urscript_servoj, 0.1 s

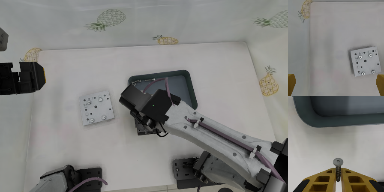R joints 47 84 57 -63 -2 46, 155 -50 94, -4 3 -100, 2 -100 -3, 4. L joints 12 77 98 -85 6 12, 271 274 315, 45 0 -89, 0 -100 0, 94. Camera 77 2 702, 30 -7 -95, -9 -99 4
servoj([0.8249, 1.4729, 0.9959, -1.1029, -0.0382, 0.8073]) # right
rq_move(244) # right
servoj([0.2141, 1.3389, 1.7033, -1.4777, 0.1038, 0.2008]) # left
rq_move(0) # left

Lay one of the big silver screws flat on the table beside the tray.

servoj([0.8954, 1.4173, 0.8201, -0.9804, 0.0036, 0.9044]) # right
rq_move(255) # right
